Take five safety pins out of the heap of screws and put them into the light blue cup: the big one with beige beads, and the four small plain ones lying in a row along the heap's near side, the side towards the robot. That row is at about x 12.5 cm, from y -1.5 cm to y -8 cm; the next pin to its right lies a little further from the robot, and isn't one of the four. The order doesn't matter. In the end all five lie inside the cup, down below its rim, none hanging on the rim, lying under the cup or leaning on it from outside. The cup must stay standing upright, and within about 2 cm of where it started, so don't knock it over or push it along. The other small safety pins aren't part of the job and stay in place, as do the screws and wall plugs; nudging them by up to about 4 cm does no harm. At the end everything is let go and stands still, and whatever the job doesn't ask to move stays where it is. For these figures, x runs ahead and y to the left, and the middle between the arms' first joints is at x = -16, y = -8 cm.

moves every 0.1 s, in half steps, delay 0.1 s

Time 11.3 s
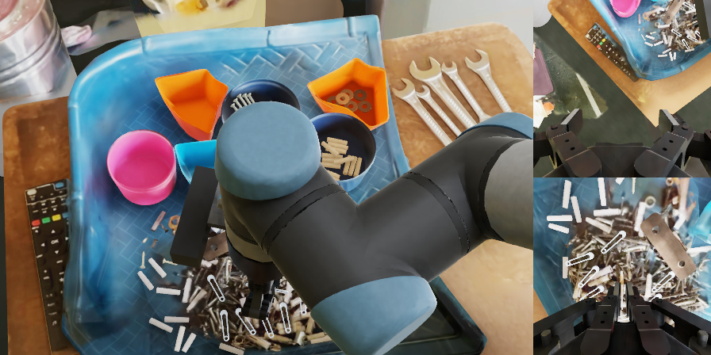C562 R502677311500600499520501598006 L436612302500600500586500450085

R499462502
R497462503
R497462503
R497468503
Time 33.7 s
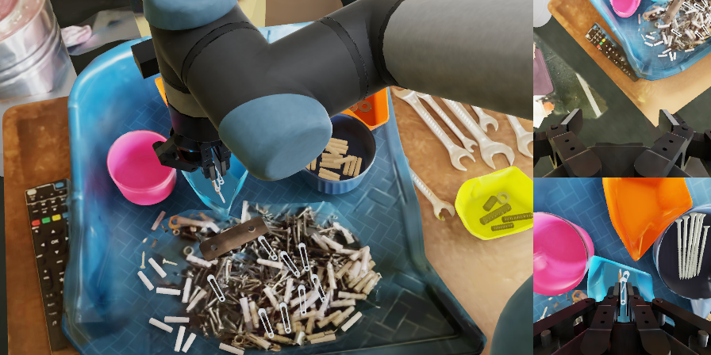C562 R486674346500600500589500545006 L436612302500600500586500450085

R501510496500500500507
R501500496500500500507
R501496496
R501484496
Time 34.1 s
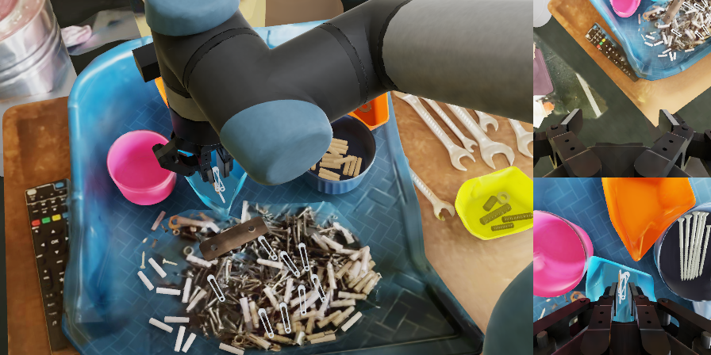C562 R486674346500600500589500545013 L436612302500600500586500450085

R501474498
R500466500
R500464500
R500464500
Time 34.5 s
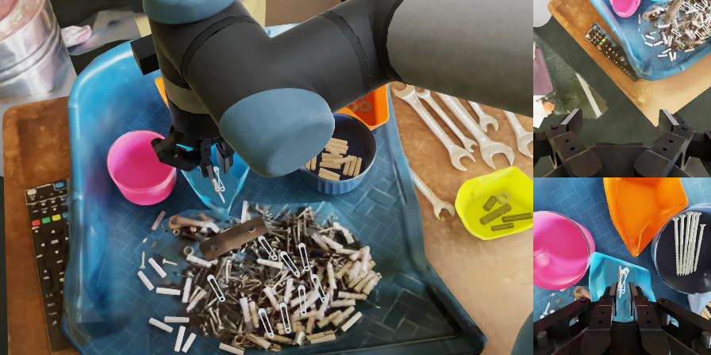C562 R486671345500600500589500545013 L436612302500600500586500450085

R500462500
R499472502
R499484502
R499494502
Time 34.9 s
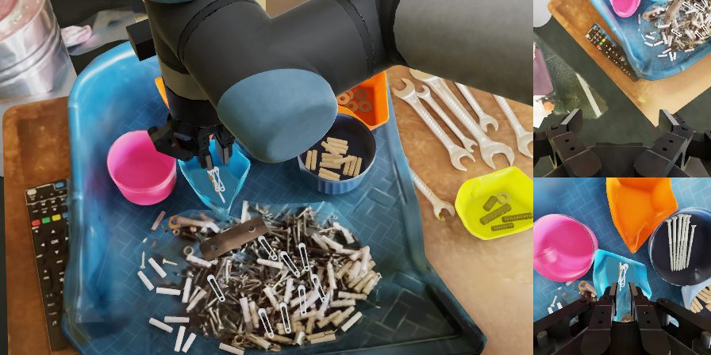C562 R486665345500600500589500545013 L436612302500600500586500450085

R500494500
R500494500
hold
hold
hold
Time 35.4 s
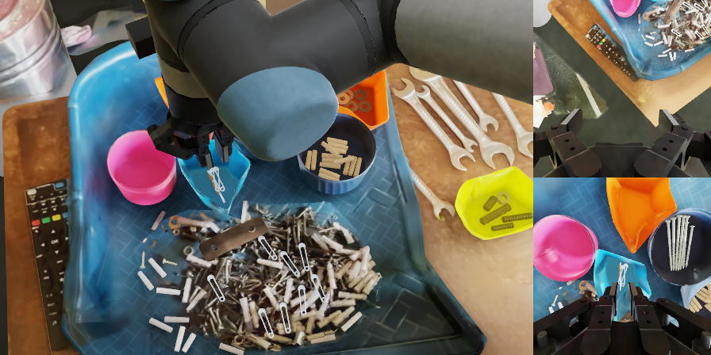C562 R486665345500600500589500545013 L436612302500600500586500450085

R505500480
R516504429500504500500
R534510366500508500500
R552518319500512500500
R565526306500512500500
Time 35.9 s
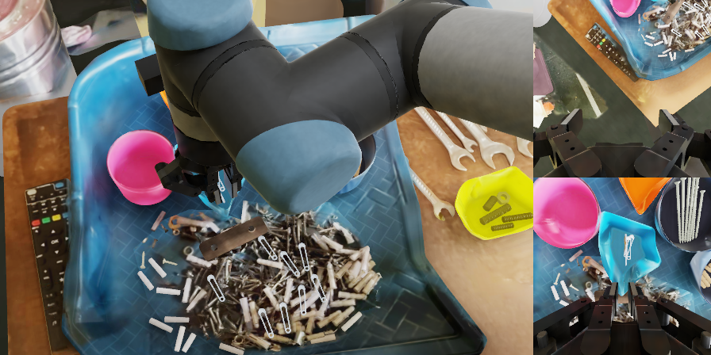C562 R491666330500600500591500542013 L436612302500600500586500450085

R565528330500510500500
R547522383500506500500
R521512444
R506506483
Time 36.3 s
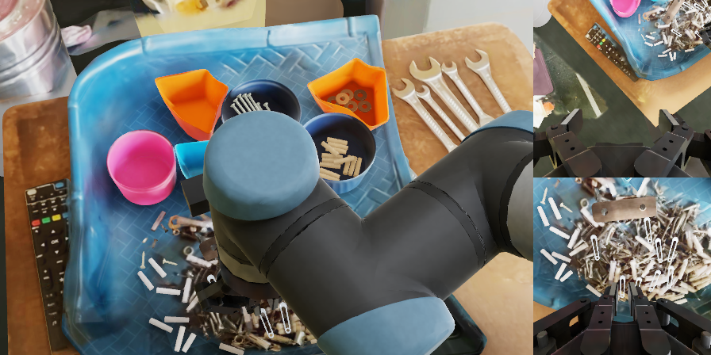C562 R501670303500600500593500537013 L436612302500600500586500450085

R501504496
R501504496
R501502496
R501502496
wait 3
R499520497
R500552494
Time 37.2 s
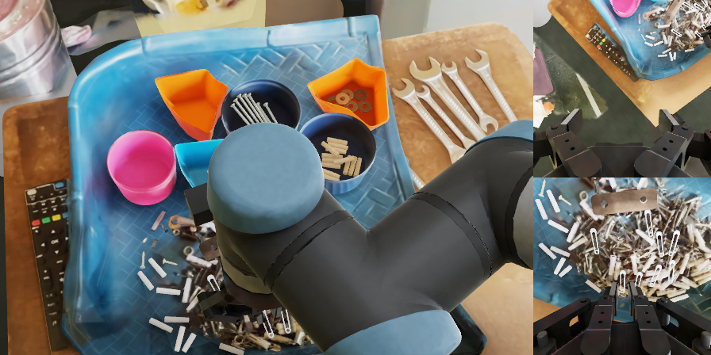C562 R501670302500600500593500537013 L436612302500600500586500450085

R503564492500502500500
R504540495
R501512498
hold
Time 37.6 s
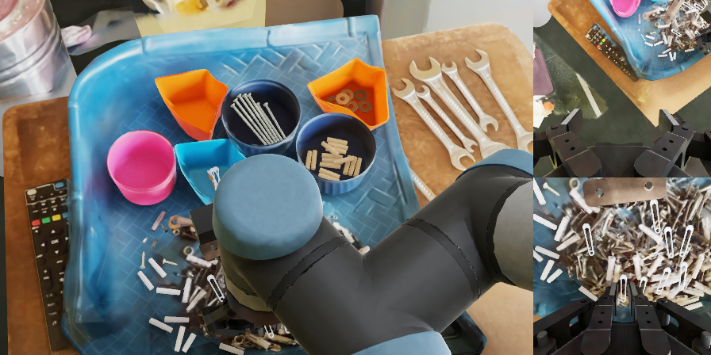C562 R501679301500600500593500536013 L436612302500600500586500450085

hold
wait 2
R500500500500500500487
R500500500500500500487
R500500500500500500488
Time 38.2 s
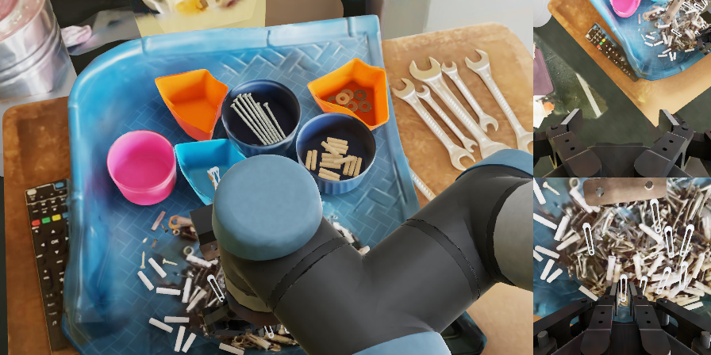C562 R501679301500600500593500536009 L436612302500600500586500450085

R500500500500500500494
R500500500500500500494
R500500500500500500494
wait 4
R500494500
R500488500
R499478502
R499470502
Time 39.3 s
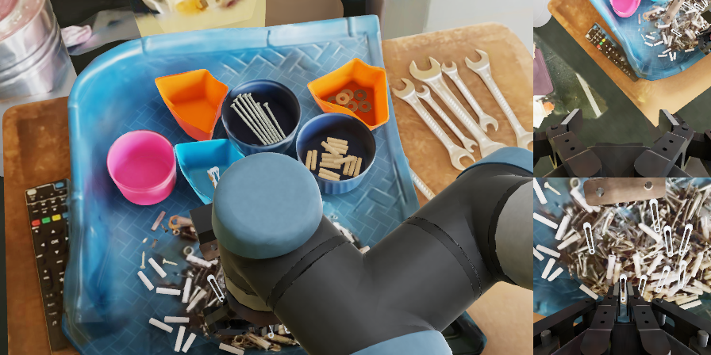C562 R502677300500600500593500536006 L436612302500600500586500450085

R499464502
R499464502
R499470502
R499482502
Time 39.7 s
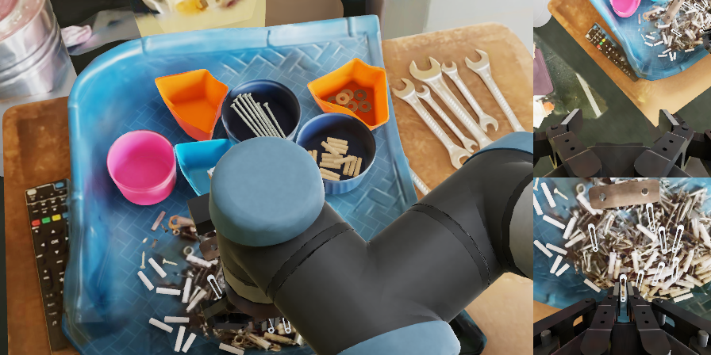C562 R502672300500600500593500536006 L436612302500600500586500450085

R499492502
R499496502
R499496502
hold
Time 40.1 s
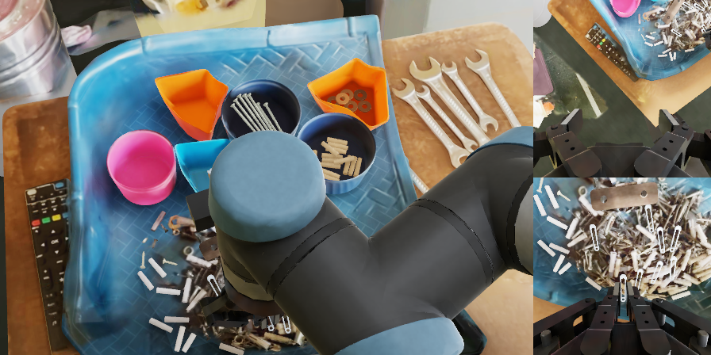C562 R501671300500600500593500536006 L436612302500600500586500450085

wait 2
R491494520
R470484570
R444476633
R432474680
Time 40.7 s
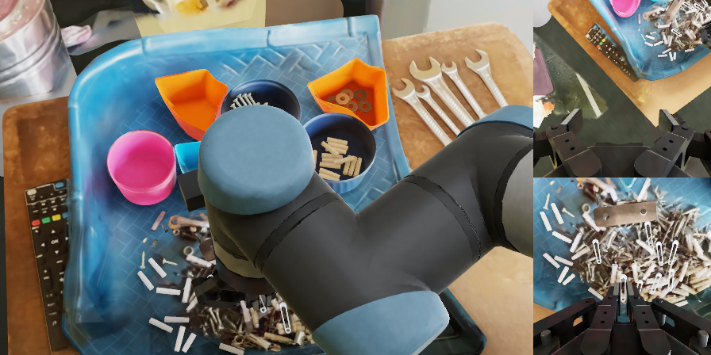C562 R498668308500600500593500536006 L436612302500600500586500450085

R435480694
R451488673
R470496619
R487502555
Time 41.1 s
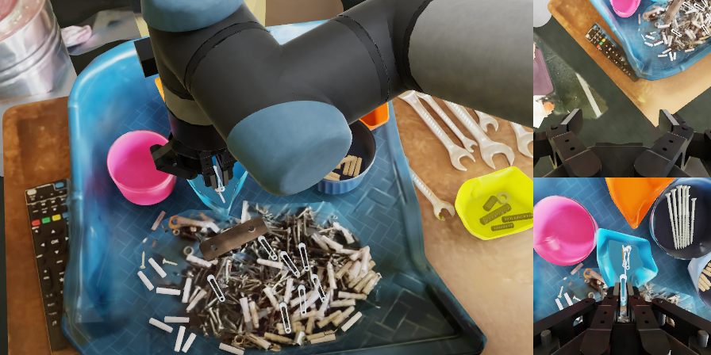C562 R487664341500600500593500536006 L436612302500600500586500450085

R498504512
R501506498
R501506498
R501504498
hold
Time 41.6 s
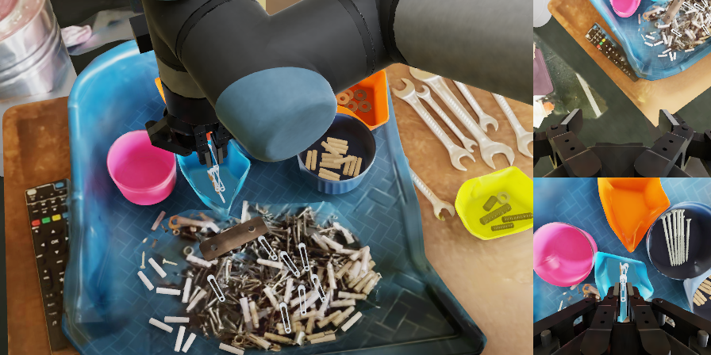C562 R486664345500600500593500536006 L436612302500600500586500450085

hold
R501514498
R500526500
R500534500
R500534500
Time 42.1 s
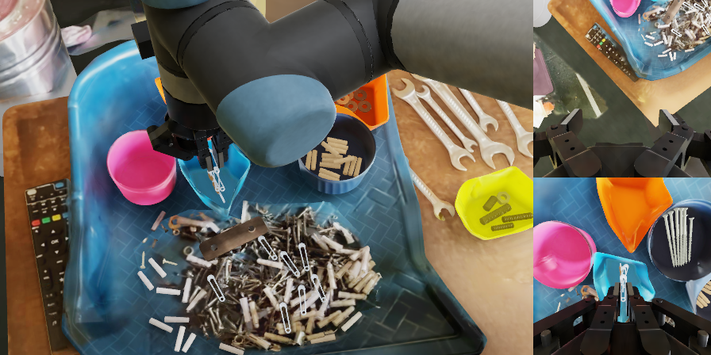C562 R486667345500600500593500536006 L436612302500600500586500450085

R501534498
R501534498
R501522498
R501516498
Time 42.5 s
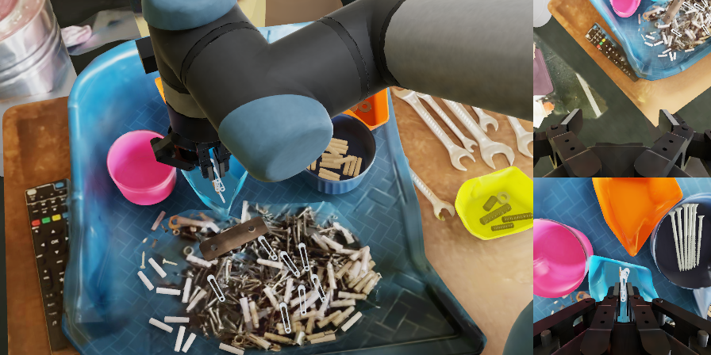C562 R486673345500600500593500536006 L436612302500600500586500450085

R500512500
R500512500500500500514
R500506500500500500507
R501498498500500500507
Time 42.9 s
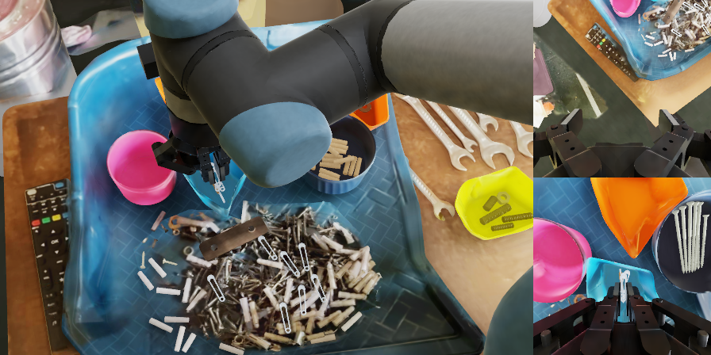C562 R486675345500600500593500536011 L436612302500600500586500450085

R501494498
R501482498
R500472500
R499464502
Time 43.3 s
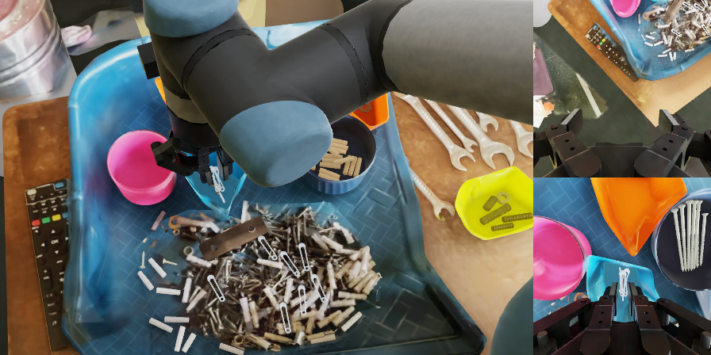C562 R486674345500600500593500536013 L436612302500600500586500450085

R499462502
R499462502
R499460502
R499468504
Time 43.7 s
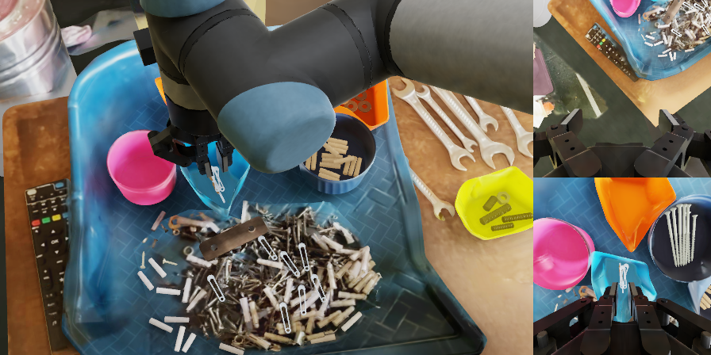C562 R486668344500600500593500536013 L436612302500600500586500450085

R499480504
R499490504
R499494502
R499494502
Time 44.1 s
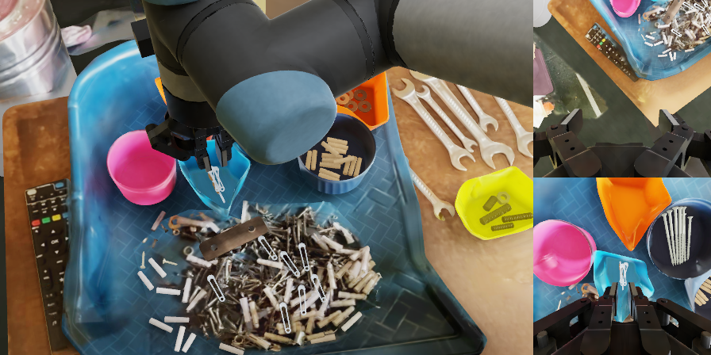C562 R486665345500600500593500536013 L436612302500600500586500450085

R499494502
R499494502
R499496502
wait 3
R507500481500502500500
R527502433500508500500
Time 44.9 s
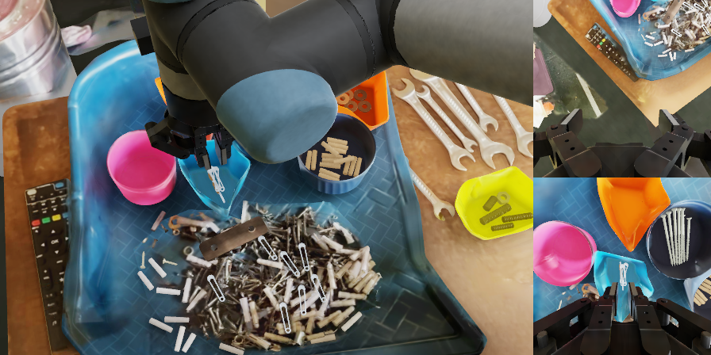C562 R486665345500600500593500536013 L436612302500600500586500450085

R555506371500516500500
R580516324500520500500
R590526311500522500500
R586532331500518500500
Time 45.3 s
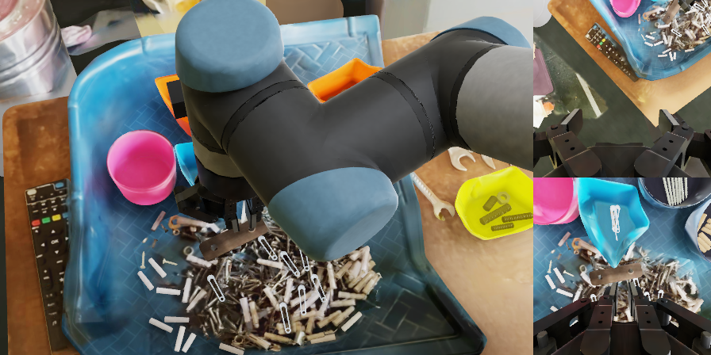C562 R497666321500600500596500527013 L436612302500600500586500450085

R559524383500514500500
R528514444
R505504485
R499504497
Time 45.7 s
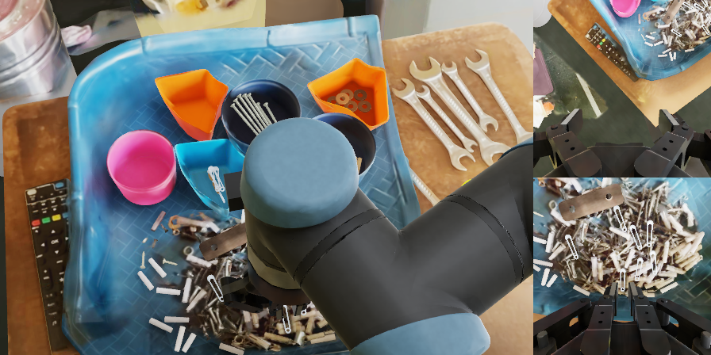C562 R507670303500600500598500519013 L436612302500600500586500450085

R499504496
R499504496
R501504496
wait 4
R500518500
R500550500
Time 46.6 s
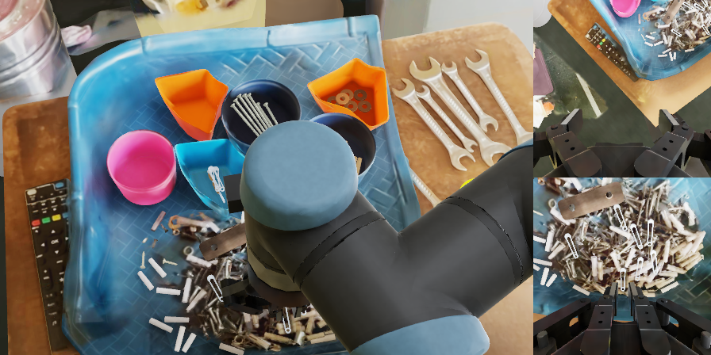C562 R507671302500600500598500519013 L436612302500600500586500450085

R500562500
R501540498
R500512500
hold
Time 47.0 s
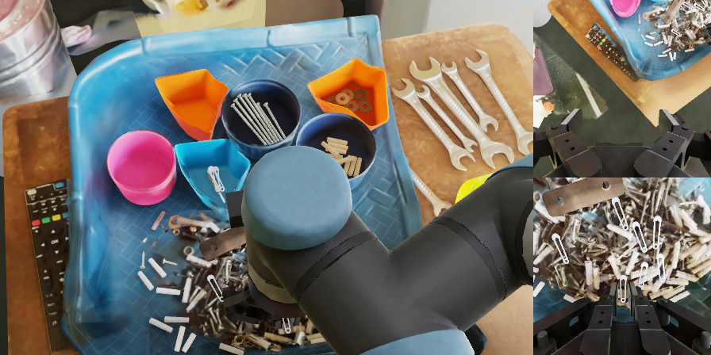C562 R507679302500600500598500519013 L436612302500600500586500450085

hold
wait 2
R500500500500502500487
R500500500500502500487
R500500500500500500488
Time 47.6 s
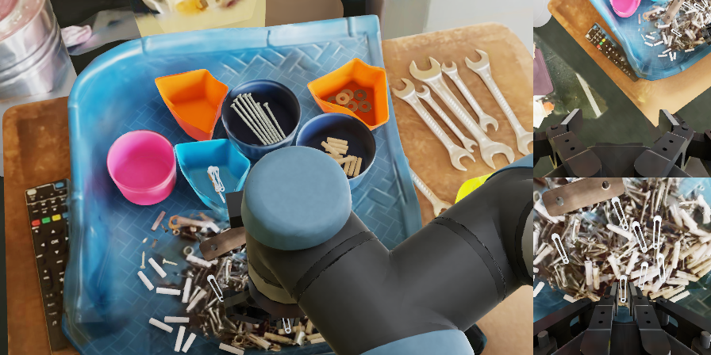C562 R507679302500600500598500519009 L436612302500600500586500450085

R500500500500500500494
R500500500500500500494
R500500500500500500494
hold
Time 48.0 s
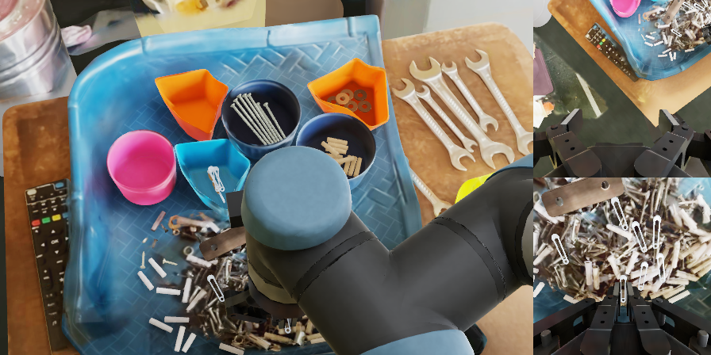C562 R507679302500600500598500519006 L436612302500600500586500450085

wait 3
R500494500
R500488500
R500476500
R499470502
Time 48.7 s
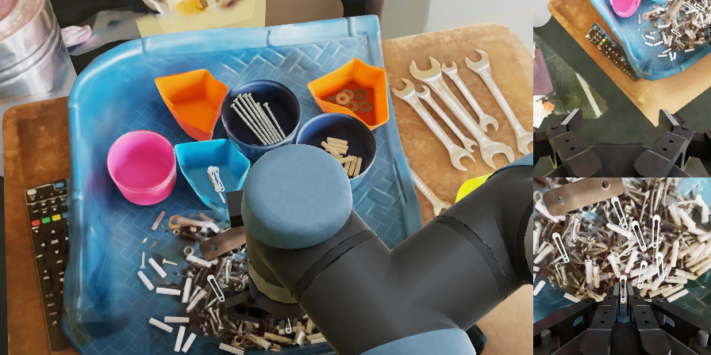C562 R507678302500600500598500519006 L436612302500600500586500450085

R497464501
R497464501
R497468503
R499480504
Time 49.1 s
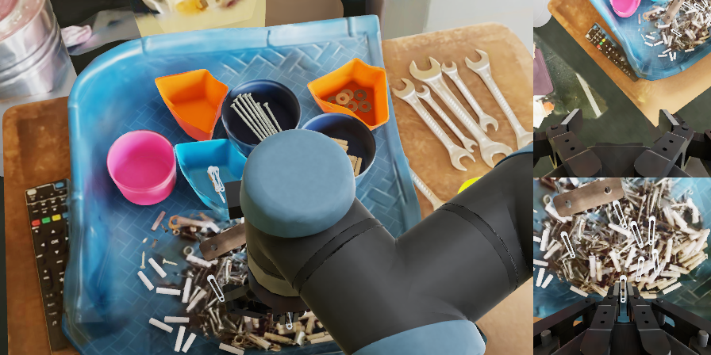C562 R507672302500600500598500519006 L436612302500600500586500450085

R499492504
R499496502
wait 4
R488494521
R464482568
